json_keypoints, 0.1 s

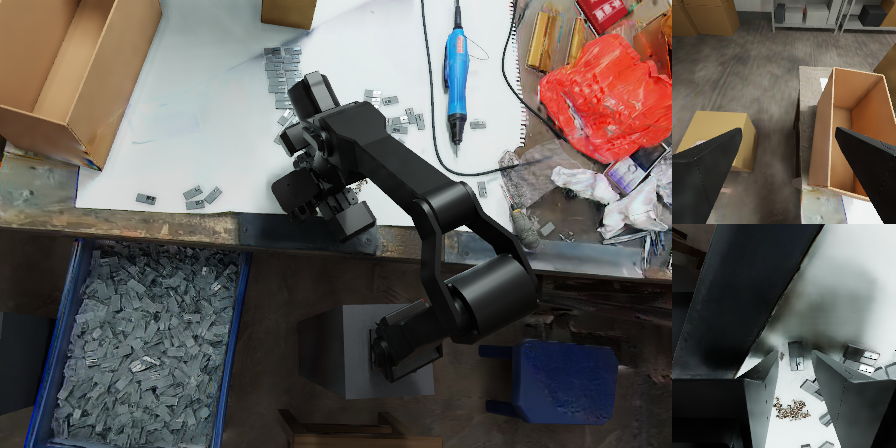R 245 -207 14, -2 -1 -100, 88 48 -2, 30. L 350 307 291, 77 0 -64, -1 -100 -1, 85. Camera 16 -80 803, 22 -18 -96, -3 -98 18
{"right": {"points": [246.8, -205.9, 133.7, 222.9, -218.9, 14.2, 266.6, -194.8, 13.3]}, "left": {"points": [257.9, 307.5, 367.7, 349.8, 254.6, 290.6, 351.2, 360.0, 292.1]}}

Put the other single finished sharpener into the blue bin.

{"right": {"points": [246.9, -205.8, 130.7, 235.0, -212.2, 10.9, 254.6, -201.4, 10.5]}, "left": {"points": [257.9, 307.5, 367.8, 349.8, 254.6, 290.7, 351.2, 360.0, 292.1]}}
